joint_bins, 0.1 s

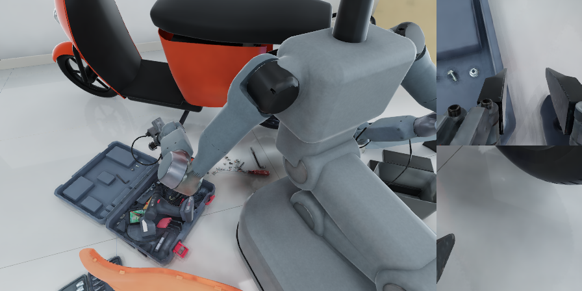R joints -105 55 30 92 24 6 -12, 290 -335 98, 76 22 -60, 28 -96 0, 101. L joints 52 -51 -1 -73 -66 20 -32, 563 430 108, 63 25 -74, 36 -93 -1, 31. Camera -390 541 1033, 62 -32 -71, -46 -89 0

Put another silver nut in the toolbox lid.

128 128 128 128 128 128 128 255 130 123 128 123 129 128 119 79
